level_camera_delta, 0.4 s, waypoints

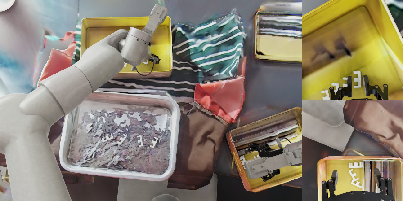R 303 898 4, -38 91 -14, -34 0 94, 69. L -13 971 356, 11 96 26, 92 0 -40, 21. Camera 1000, 0 98 21, 100 0 0

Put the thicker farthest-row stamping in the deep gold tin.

R500500500500500500501 L500482499500500500501
